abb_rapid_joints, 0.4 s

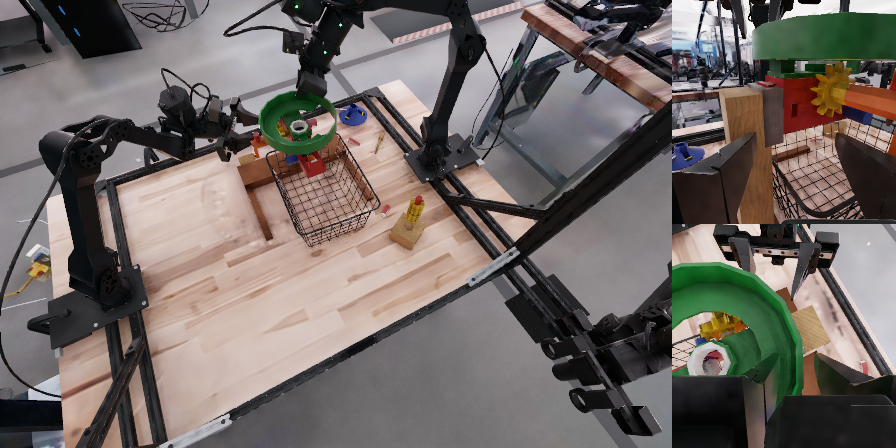R joints -25 90 100 -69 0 -1, 161 -118 288, 21 46 -86, 91 -42 0, 24. L joints 41 122 66 63 71 -6, 180 -6 195, -51 -86 3, -86 51 -1, 57. Camera -445 102 774, 44 -23 -87, -46 -89 1
T_ROB_R: MoveAbsJ [-25.1,89.8,99.7,-68.9,0.1,-0.6], vmax, fine, tool0;
T_ROB_R: g_MoveTo 23.7;
T_ROB_L: MoveAbsJ [40.7,122.4,66.2,63.2,71.4,-6.3], vmax, fine, tool0;
T_ROB_L: g_MoveTo 57.0;

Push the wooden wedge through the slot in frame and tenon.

T_ROB_R: MoveAbsJ [-25.1,89.3,102.4,-72.1,0.1,-0.7], vmax, fine, tool0;
T_ROB_R: g_MoveTo 24.3;
T_ROB_L: g_MoveTo 58.0;
